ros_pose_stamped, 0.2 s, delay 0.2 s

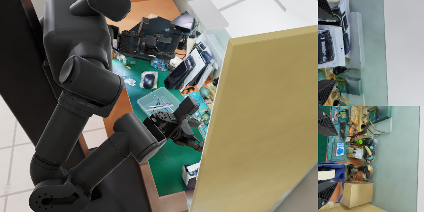R 344 -258 211, 79 11 -60, 13 -99 -1, 89. L 378 230 233, 96 -13 -23, -14 -99 -2, 108. Camera 52 -737 988, 16 64 -75, 97 -25 -1
right_pose: {position: {x: 0.3436, y: -0.2583, z: 0.2108}, orientation: {x: -0.893, y: -0.053, z: -0.446, w: 0.034}}
right_gripper: {position: 0.0893}
left_pose: {position: {x: 0.3783, y: 0.2300, z: 0.2330}, orientation: {x: 0.783, y: -0.061, z: 0.618, w: 0.036}}
left_gripper: {position: 0.1080}

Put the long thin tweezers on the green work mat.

right_pose: {position: {x: 0.3055, y: -0.2953, z: 0.2090}, orientation: {x: -0.894, y: -0.052, z: -0.444, w: 0.029}}
right_gripper: {position: 0.0624}
